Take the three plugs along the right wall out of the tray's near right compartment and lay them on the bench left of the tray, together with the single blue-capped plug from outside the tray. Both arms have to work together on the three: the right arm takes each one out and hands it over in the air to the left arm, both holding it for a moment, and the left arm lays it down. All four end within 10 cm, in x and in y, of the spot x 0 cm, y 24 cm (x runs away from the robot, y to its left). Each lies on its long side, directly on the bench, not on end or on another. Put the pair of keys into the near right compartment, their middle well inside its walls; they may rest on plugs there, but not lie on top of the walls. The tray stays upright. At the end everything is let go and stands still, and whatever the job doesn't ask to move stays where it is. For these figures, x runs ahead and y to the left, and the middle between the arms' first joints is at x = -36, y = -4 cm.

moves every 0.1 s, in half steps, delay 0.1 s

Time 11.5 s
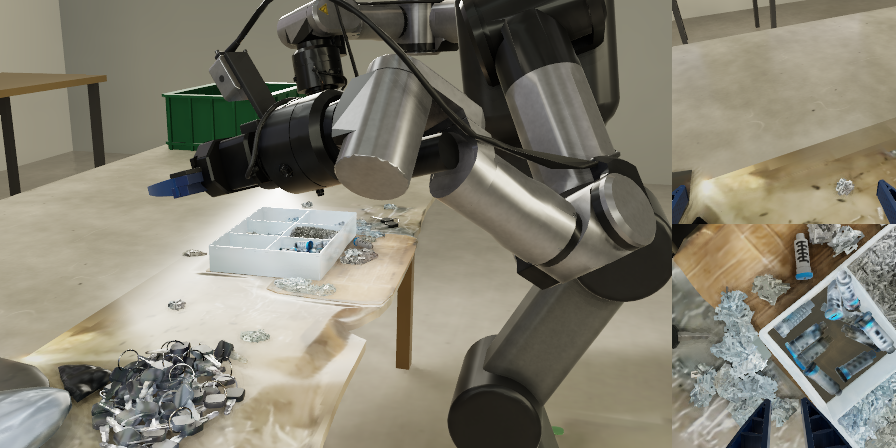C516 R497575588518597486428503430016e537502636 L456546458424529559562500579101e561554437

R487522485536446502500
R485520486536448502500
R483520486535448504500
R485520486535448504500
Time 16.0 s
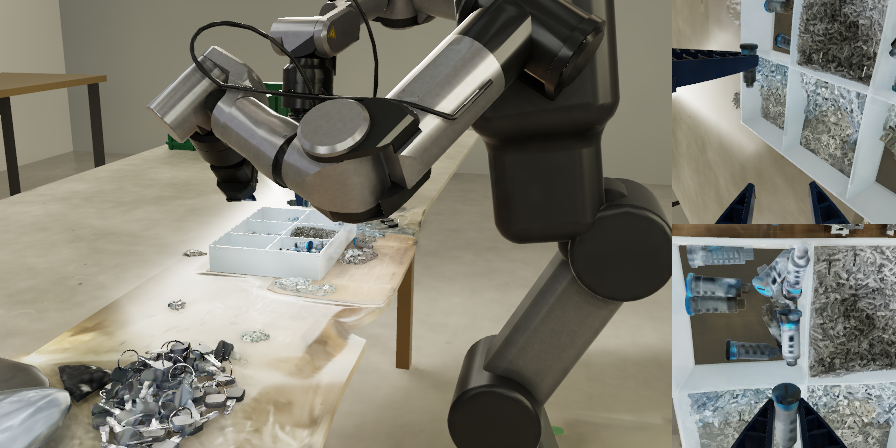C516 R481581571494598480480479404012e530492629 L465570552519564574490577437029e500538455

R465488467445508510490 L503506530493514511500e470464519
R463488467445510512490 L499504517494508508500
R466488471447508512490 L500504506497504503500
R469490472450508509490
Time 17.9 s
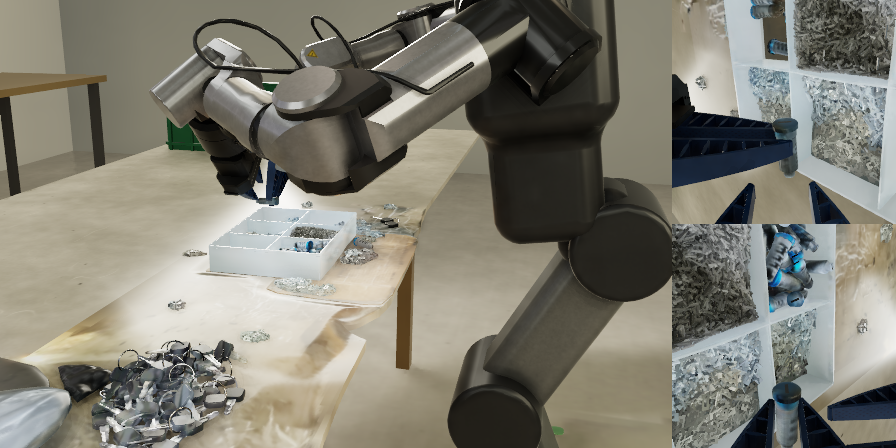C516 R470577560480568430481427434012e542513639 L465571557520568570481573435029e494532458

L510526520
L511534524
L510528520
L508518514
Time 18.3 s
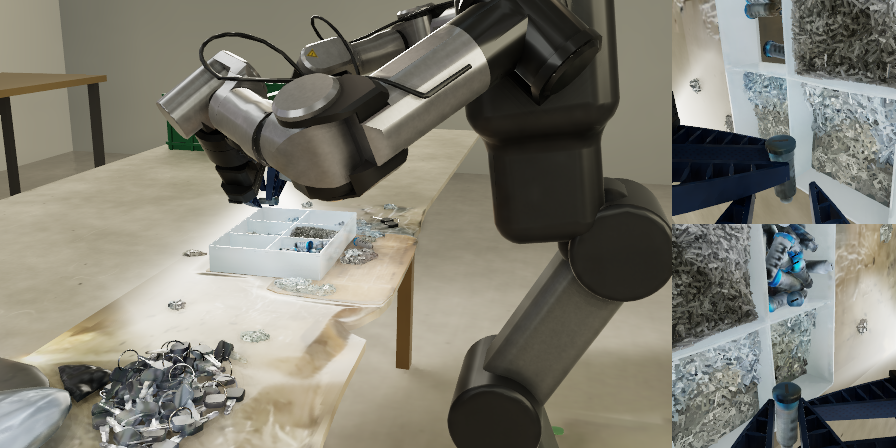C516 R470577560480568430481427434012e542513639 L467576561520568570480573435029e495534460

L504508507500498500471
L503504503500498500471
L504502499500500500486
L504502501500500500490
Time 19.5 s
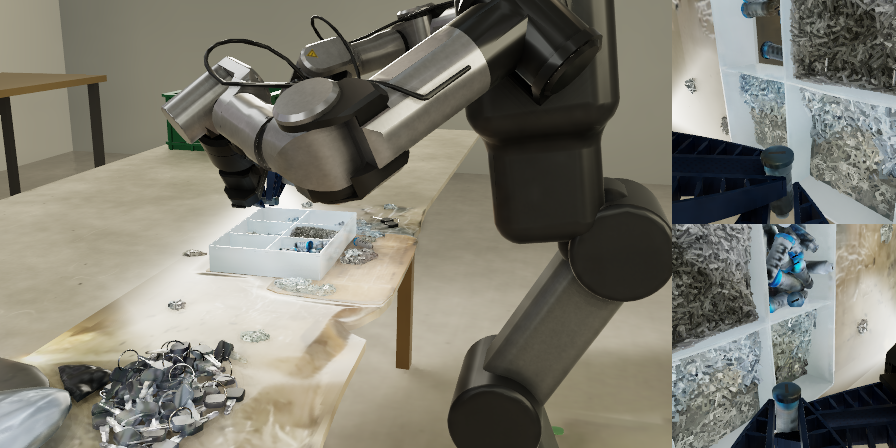C516 R470577560480568430481427434014e542513639 L467578562519568570482573434012e495535461

R502492508500500500512
R503486516
R510482526503512495491 L494500481494500502490
R516484531507520489491 L489502464489500503490
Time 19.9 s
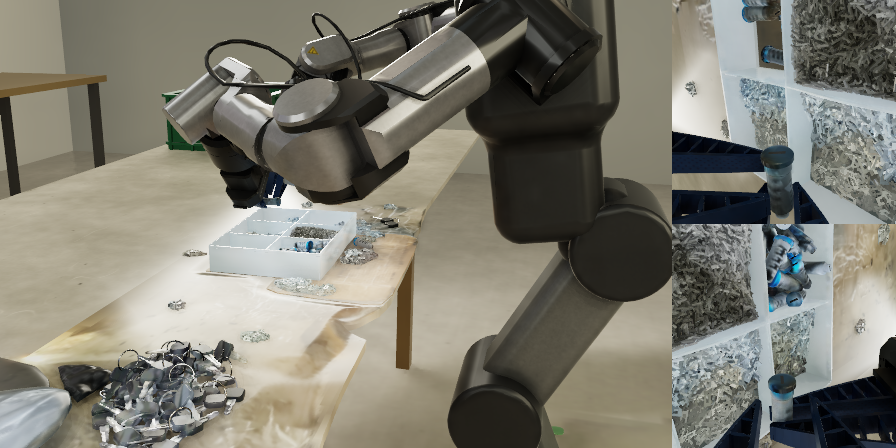C516 R471575562479568430479427435025e543511640 L468578562520569570482573434012e495534460

R524498530514532483495 L479504429478500509490
R528508525516542476500 L472504400468498512490
R535512521515544474500 L467504385464498513490e492434452
R532512522517546474500 L468504380462498514490e493430456
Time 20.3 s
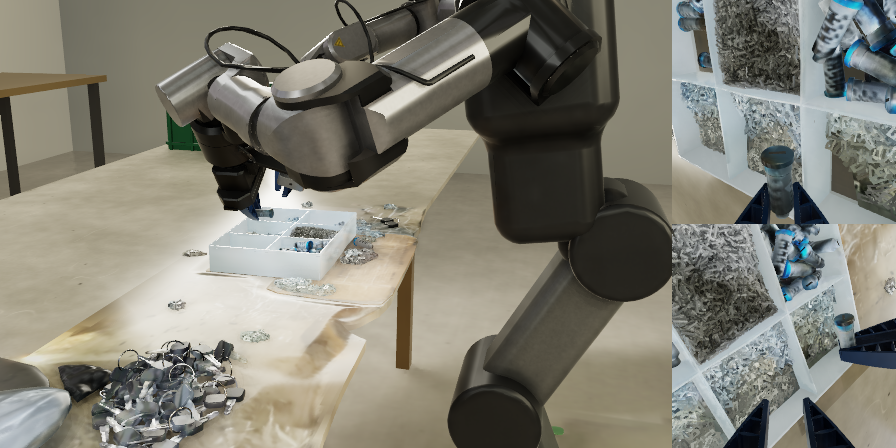C516 R475575567472579445446439441019e546500643 L464580543516583553478556420012e494526454

R531514520519546473500e492468494 L467506376460498512490
R531512520519546473500e486480489 L467506376460498512490
R532512515517548474500 L468506380462498514490
R530512516517546474500 L468506382462500514490e503446474
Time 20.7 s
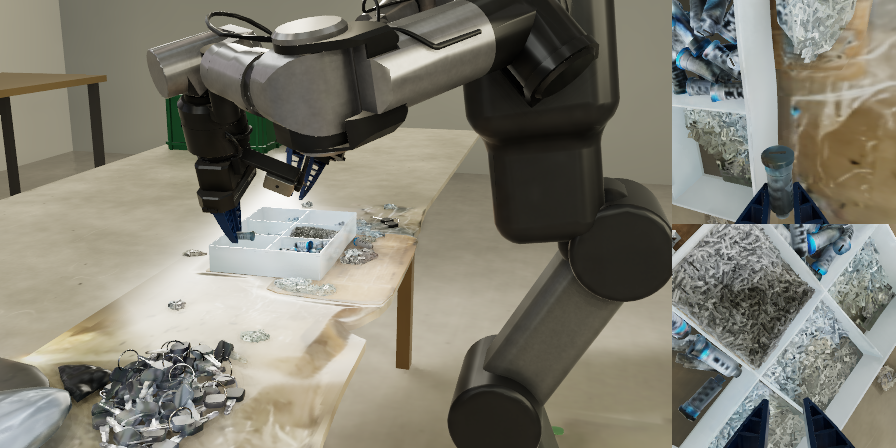C516 R481578571472589464420457458019e544494642 L459582520510595530476532408012e494517447

R531514518517546474500 L473522395466498510490e501454483
R529514519517546474500 L472534408470498511490
R531514518517546474500 L479548431476500509490
R529514519517548472500e465512469 L485556450481500508490
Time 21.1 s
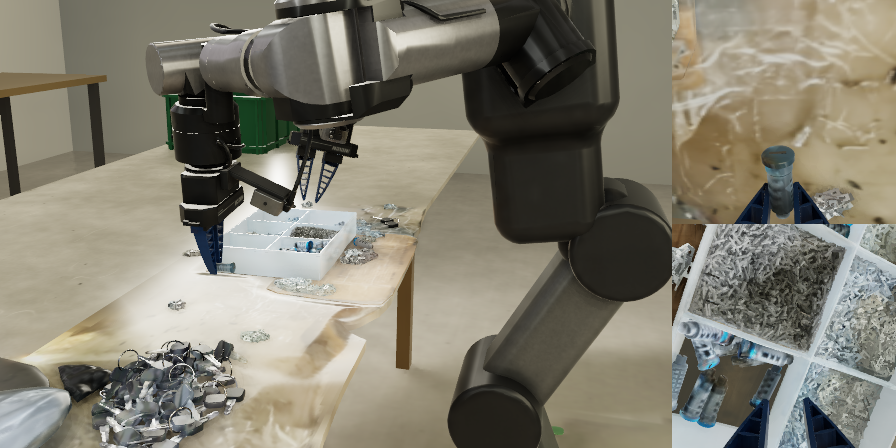C516 R487580575481597483403479487019e537492636 L455588500502600507475507404012e494510444

R527514519517546474500e467516468 L493550471490500503490
R526512515513546475500 L495538485496498501490e495490506
R520508511511532482500 L494520494e494480506
R511506509509520487500 L492506494
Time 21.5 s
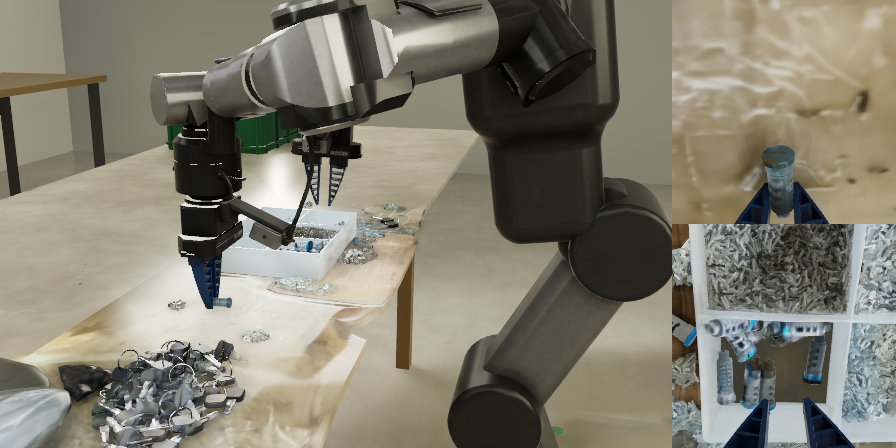C516 R493583578496600497402497519019e531493630 L454598495501600501474501403012e494512444

R506504506504510493500 L491500498
R502504506 L491498498
R504502505 L491498498
R504502505 L491498498
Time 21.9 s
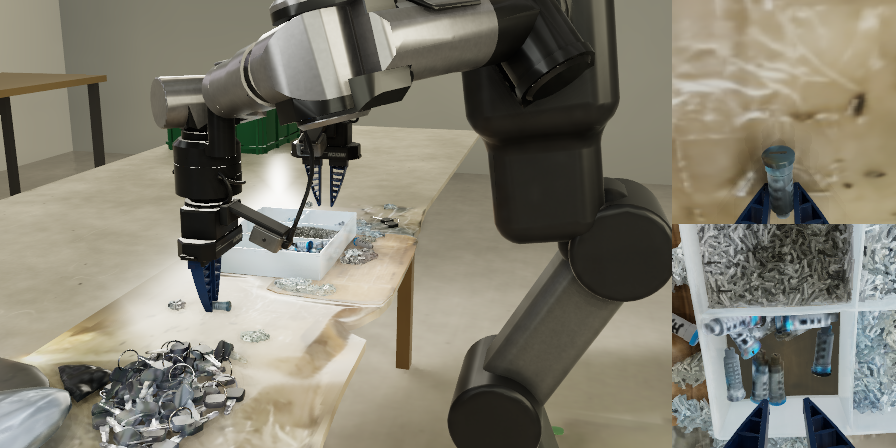C516 R493583579500600499403500525019e529493628 L454599494501600500475500403012e494511445

R504502505 L494498500
R504502505 L494498500
R501502504 L496498499
L496498499
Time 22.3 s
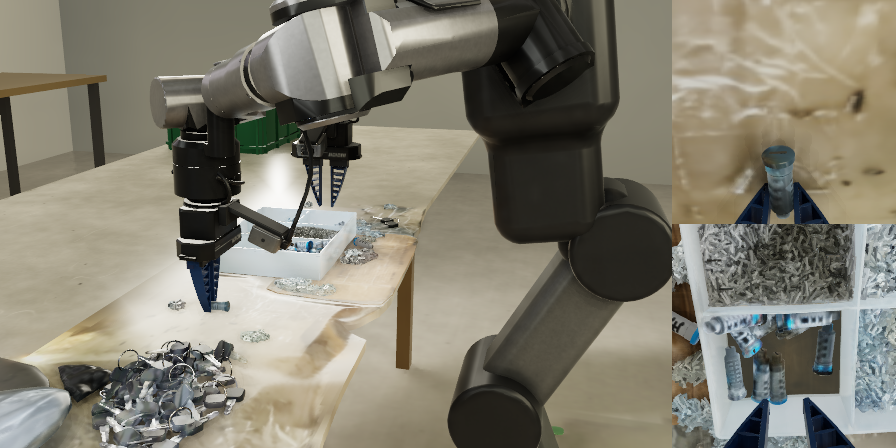C516 R494583579500600500403500525019e530494629 L454599494500600500475500403012e494511445

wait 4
R502512501
R502522501501504502500
R504536499
R506546498500504500500
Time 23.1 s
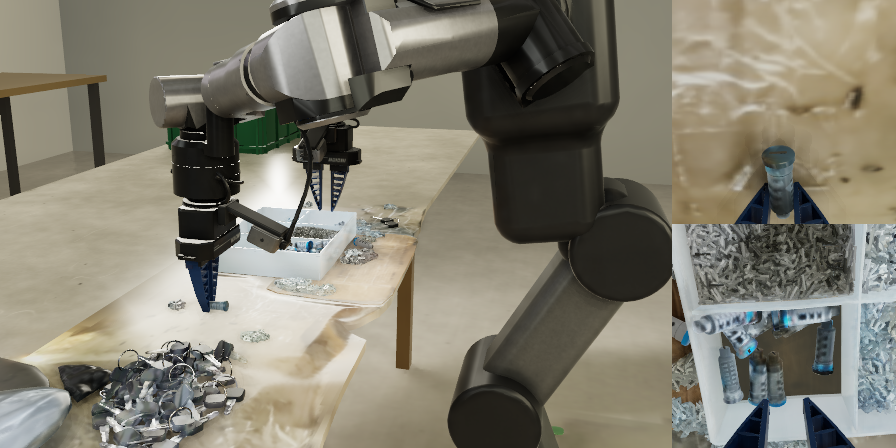C516 R494587580499600500404499527019e529495628 L453598494500600500475500403012e494511445

R506544498
R503536497
R501524498
R501516498
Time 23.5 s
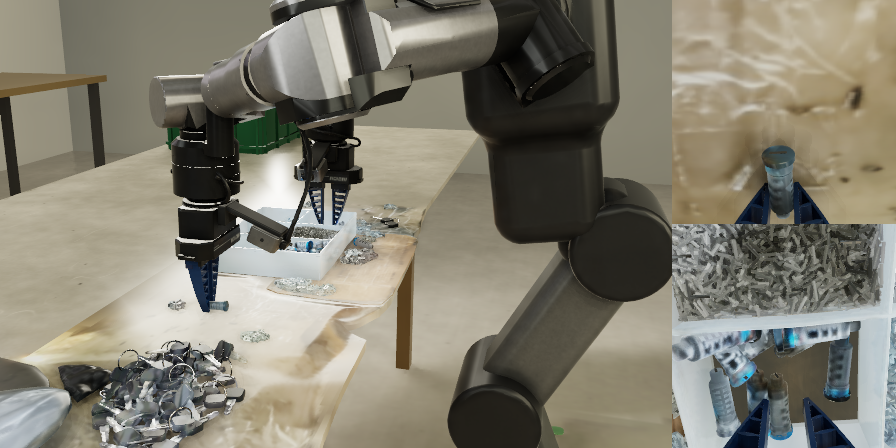C516 R494595580500600501404500529019e529499628 L453598494500600500475500403011e494511445

R496506499
R493502498
R487500500
R484500501
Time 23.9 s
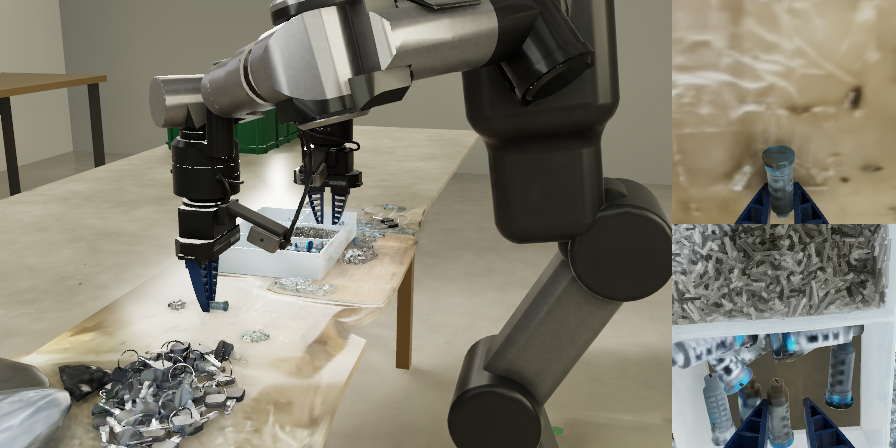C516 R493596580500600501404500529019e528500628 L453598494500600500475500403011e494510445

R494500500
R505500494
R505500494e499490498
Re499490498
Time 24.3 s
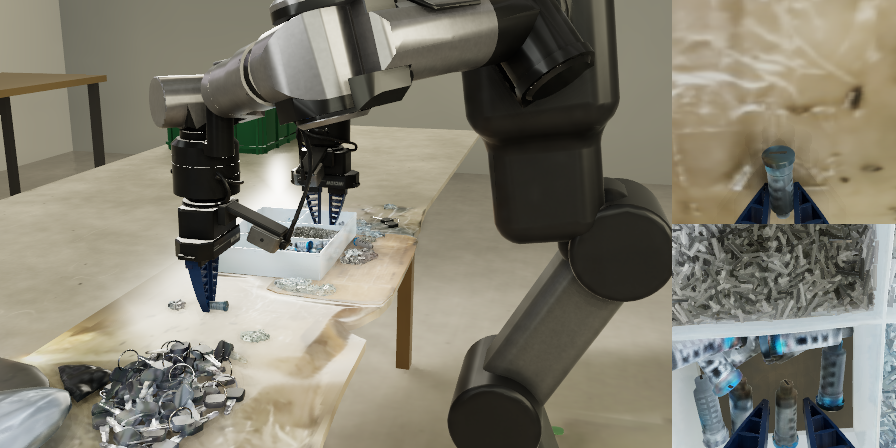C516 R493596580500600500404500529019e528500627 L453598494500600500475500403011e494510445

hold
hold
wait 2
R499500498 L500500500500500500516
R499504498 L500500500500500500516
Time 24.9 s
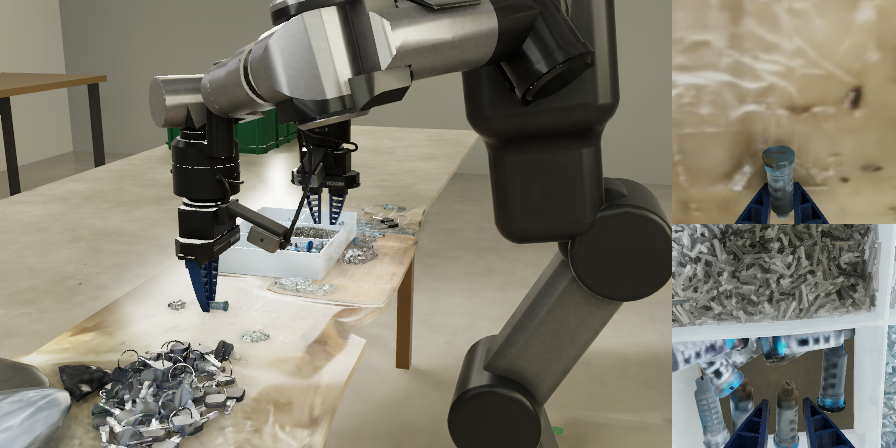C516 R493596580500600501404500529019e528499627 L453598494500600500475500403013e494510445

R500510500 L500494500500500500512
R500516500 L500490500
R500512500499500498482 L502480501e496472501
R500506500499500498482 L503472503e494464502
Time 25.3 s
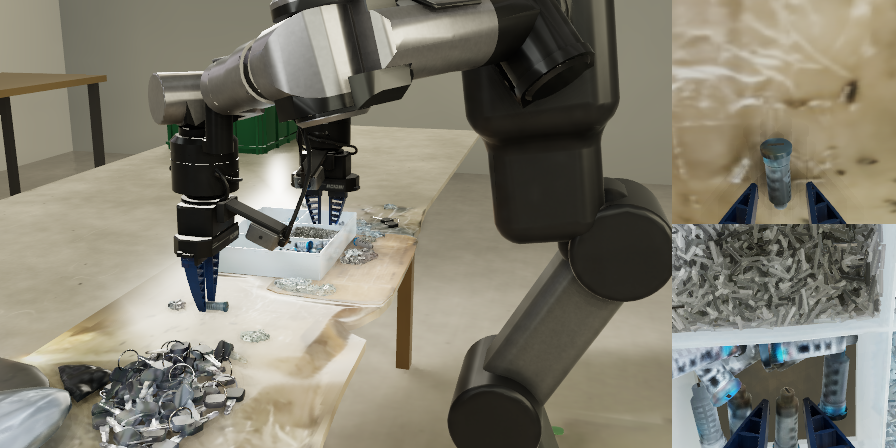C516 R493598580500600500404500529011e528500627 L453596494500600501475501403026e494509445

R500502500500500500490 L502464512502502499500
R500502500500498500490 L506464521504502499500
R500496500500498500491 L510462534508500498500
R500488500 L511460543511500497500
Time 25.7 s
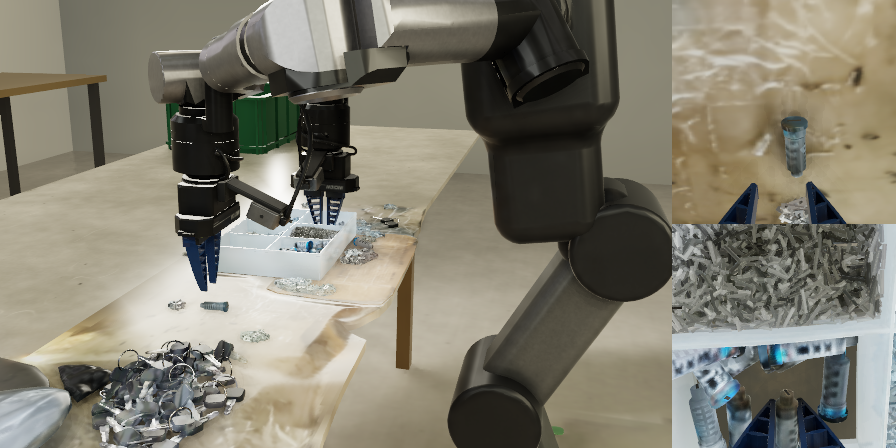C516 R493598580500600500404500528011e528499627 L454589498501600504475504403026e493503445

R500462500 L510460547511500497500
R496438499499498502491 L510462547511500495500e493474512
R485436492495484512491 L511462551513502494500e493474512
R480444489493472517491 L508464546511502497500
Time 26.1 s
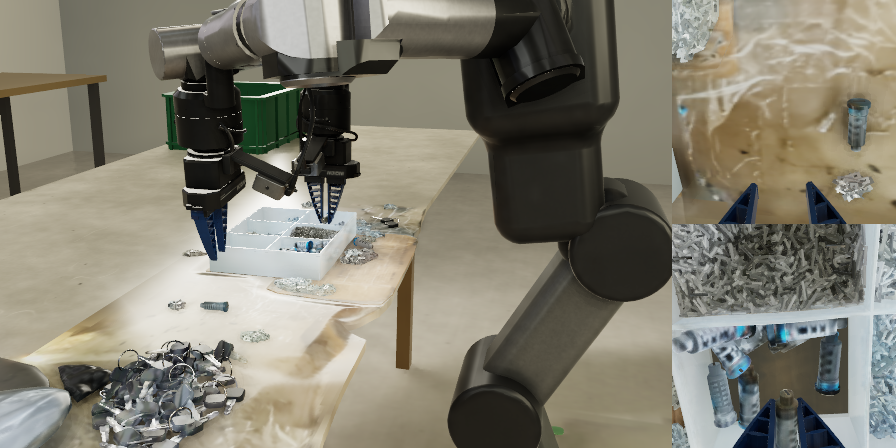C516 R492588579498600499403498524011e530495629 L456580508504599513475513404026e492500447

R476462482490462522491 L511472549516500497500
R469478480487454527491 L513478557519500494500
R473488479485450526491 L515488558521502494500
R475490478485452526491 L514494560523502493500
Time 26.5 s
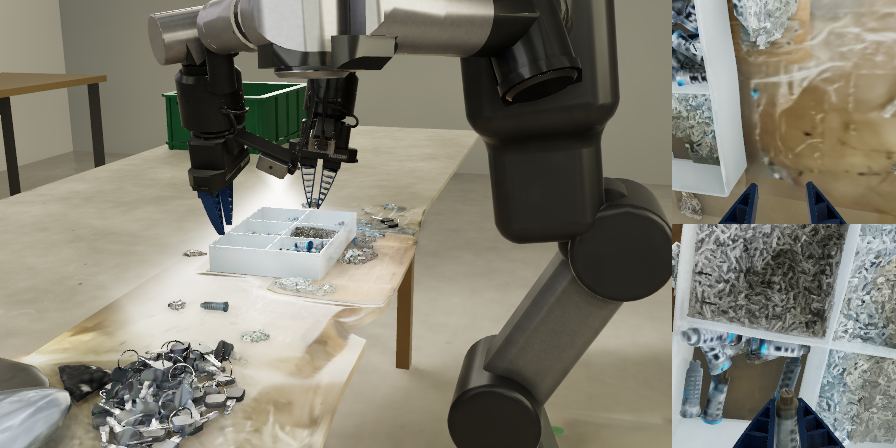C516 R487583575483598486402481491011e535494634 L457575519507596526475526407026e492500448

R473490479485454527491e536526535 L516496560524500491500
R475490480485452526491e535530533 L514496560525500492500
R475492478483452526491 L516496560523500493500
R473492481485454526491 L517496562522502491500
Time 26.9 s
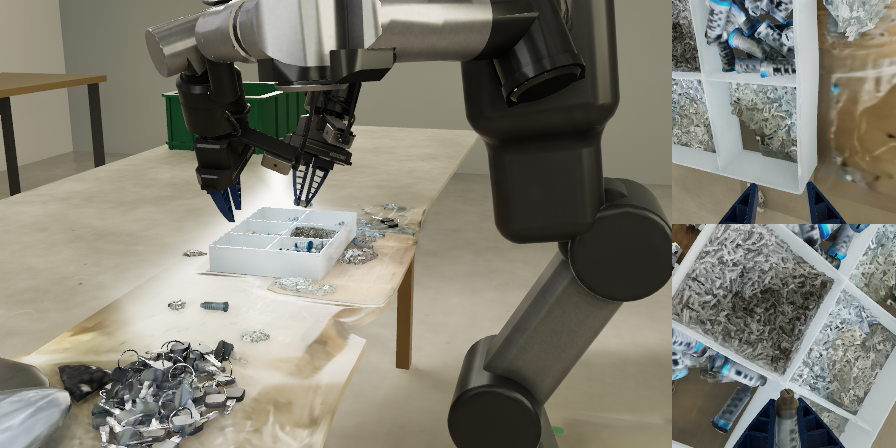C516 R481581569472590466418460460011e541498640 L460574532511590542476544413026e491503449

R474492483485456526491 L516496560525502492500
R469490482485456526491 L514496560525500492500
R470492484485456526491 L516498560524500491500
R469490482485454526491e506556500 L517496562524500491500
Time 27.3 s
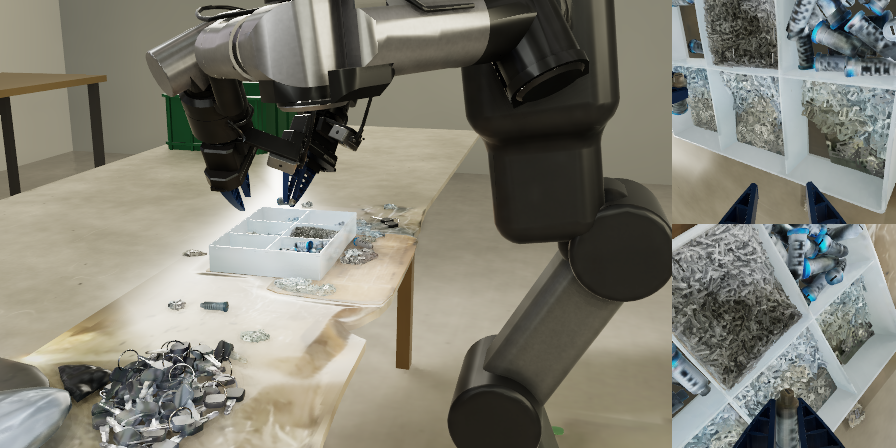C516 R477579565471581449442443441011e545502642 L462572543515582556477558422026e491508450

R473492479484456524491e500564494 L515496556522500491500
R473492479484460522491 L514496554523502493500
R479494485488470516491 L512498540517502495500
R485496492492482509491 L510500526509500495500
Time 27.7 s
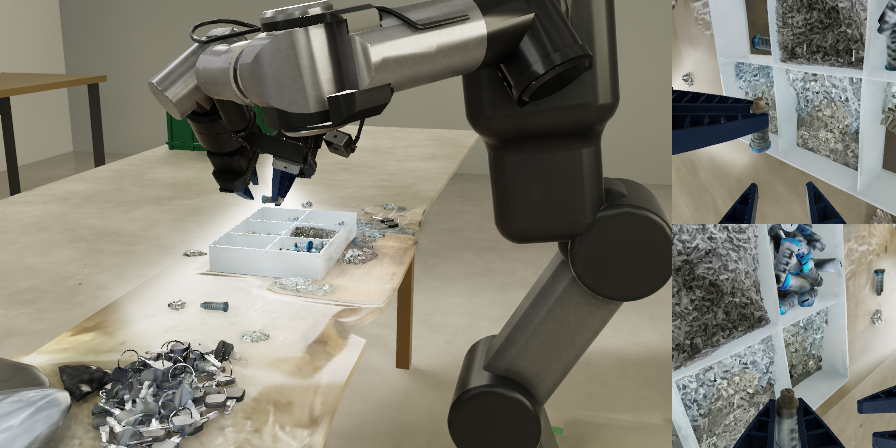C516 R471577561478570432477429434011e544513641 L464571555519570569480572433026e490514453

R493496496495492504491 L506500513
R497496497 L506502505e502514501
L504502501
L505502503
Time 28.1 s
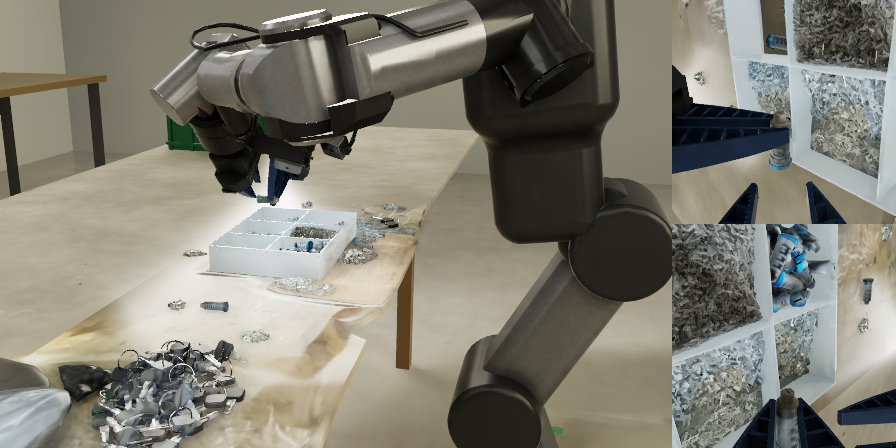C516 R470577561479568430480427435011e543516640 L464570557519569570480573434026e490516454

L504504501
L504504501
L504502501
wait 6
L504508507
L508516514
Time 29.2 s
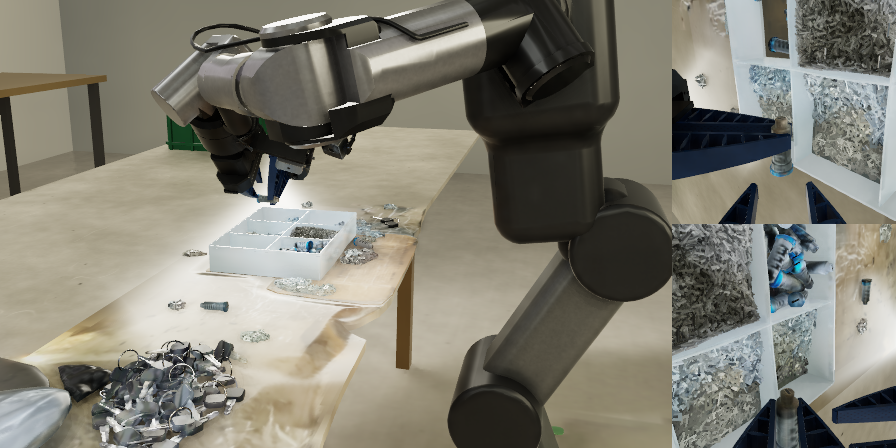C516 R470577560479568430481427435011e543516640 L465571557520568570481573434026e490517455

L513524523
L515530529
L511524524
L505516515
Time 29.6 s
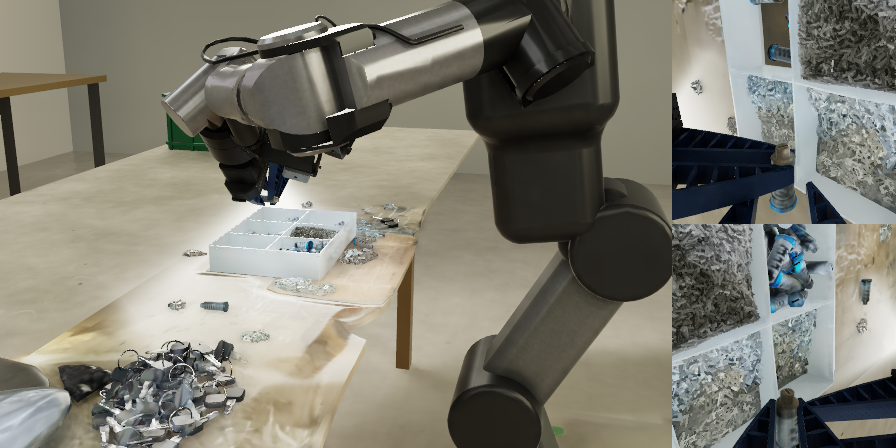C516 R471577560480568430481427435011e543516640 L468576562520568570481573434026e490520457

L502508506501500498474
L502502501501500498474
L500502500500500500488
L500500500500500500489
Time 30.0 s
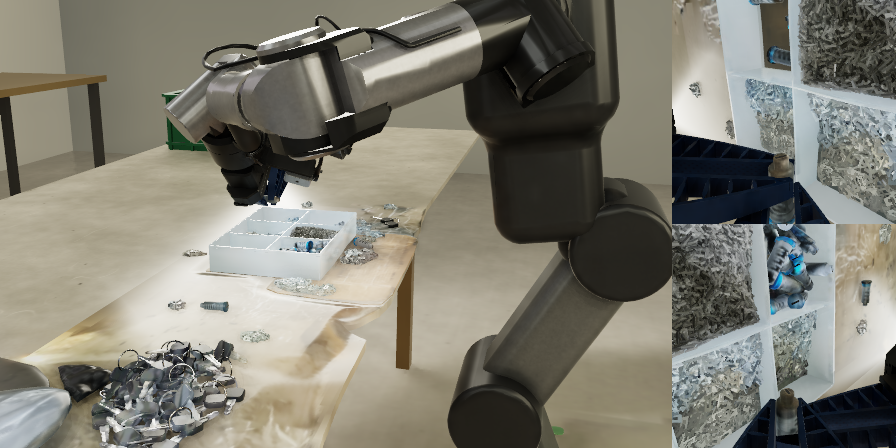C516 R471577560480568430481427435011e543516640 L468577563520568571481573435012e490521458

L500500500500500500489
L500500500500500500489
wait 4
R499500502501500502518
R499500502500500500518
R502494508500500500513
R505486515
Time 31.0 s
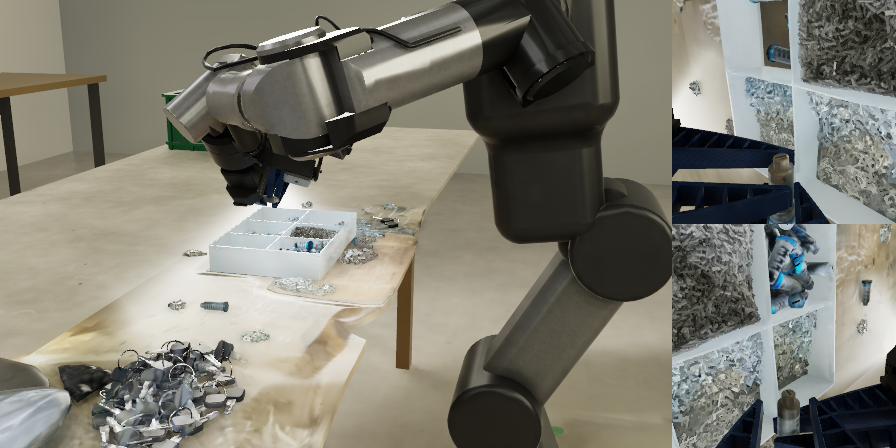C516 R471577561479568430480427435027e544515640 L468577563520568571481573435012e490520458

R511482524505510494490 L499502482492500502490
R519486530507520489490 L493504464485500505490
R527498527512532484494 L478506427471500509490
R534512523515542474500 L469510399462498512490
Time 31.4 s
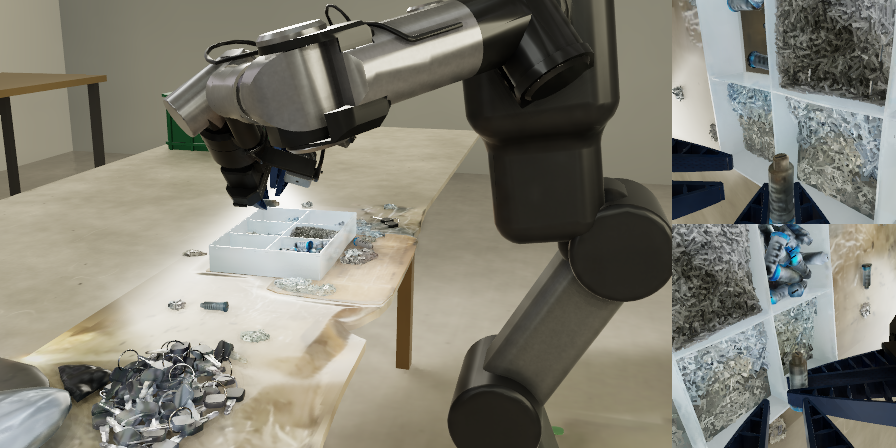C516 R472573565475571435468430436018e547510643 L468578557519574564480567429012e490517456

R540514515517544472500 L464510381455498516490
R538514516517546474500 L467510376452498514490e502464480
R538514516517548474500e495476497 L465508377452498514490e504472486
R539514518519548471500e487488491 L466510381455498516490
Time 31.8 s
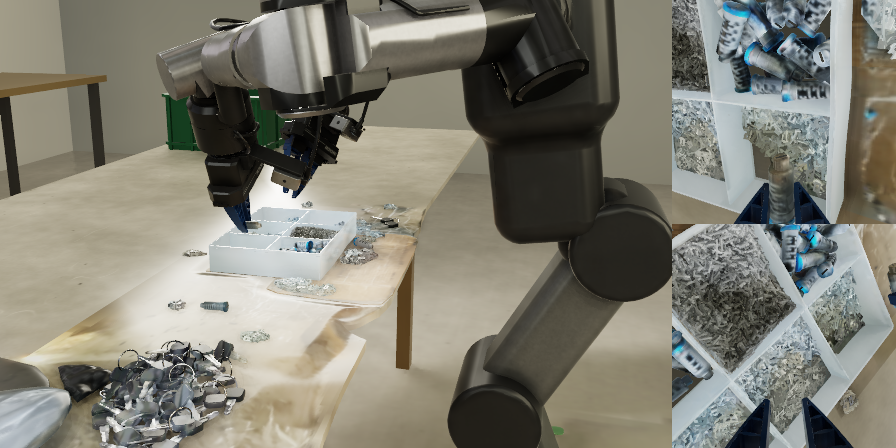C516 R480577570470584456430449450017e547500644 L461582529510594532476533409012e490508452

R538514514517548472500 L468524395460500514490
R535512510515546474500 L474536406464500511490
R538514514517546472500 L480550427471498509490
R536514514517548472500 L482558447481498506490
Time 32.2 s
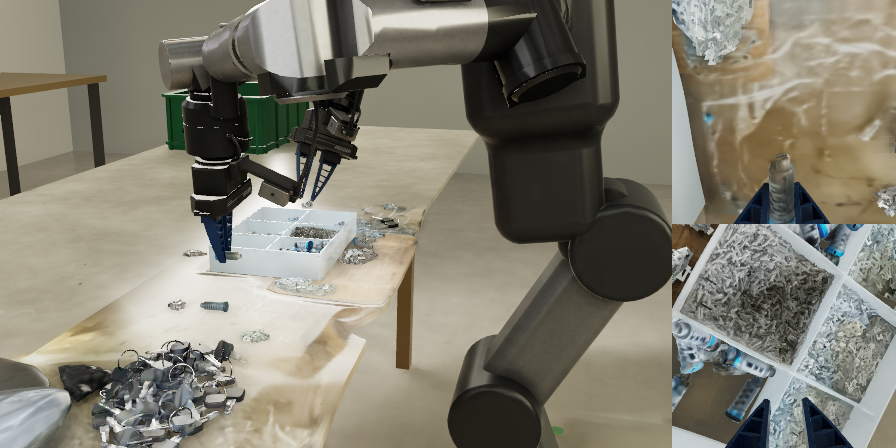C516 R486579573475593474409468474017e543498641 L456588511503600508474508404012e490506451

R536514514517548472500 L491554469489500503490
R536516516517548472500e460508466 L495542483494500502490e496500507
R532514515517546474500e462506465 L496526495e496490507
R531512512515544474500 L494512495
